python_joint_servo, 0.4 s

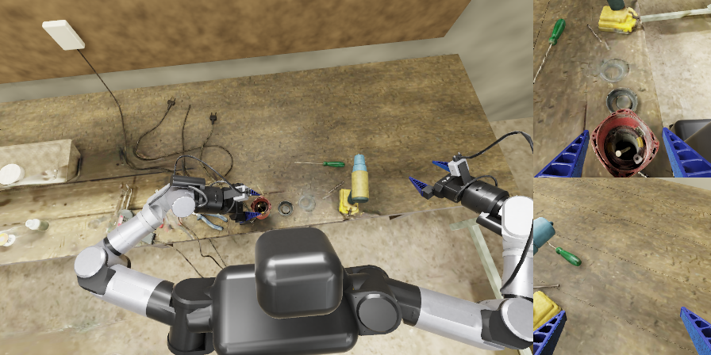R joints 58 -84 -58 -87 33 -58 20, 345 -524 227, 74 38 -56, 47 -88 2, 103. L joints -43 78 -37 -124 119 47 141, 297 44 159, -1 -84 -55, -100 1 0, 67. Camera 75 24 1083, 33 -2 -95, -9 -100 -1
right.servo_j([1.010, -1.469, -1.007, -1.522, 0.570, -1.008, 0.356])
right.gripper.move(0.103)
left.servo_j([-0.755, 1.359, -0.648, -2.161, 2.077, 0.819, 2.459])
left.gripper.move(0.067)

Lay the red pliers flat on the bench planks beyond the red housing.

left.servo_j([-0.702, 1.365, -0.580, -2.131, 2.019, 0.875, 2.375])
left.gripper.move(0.068)
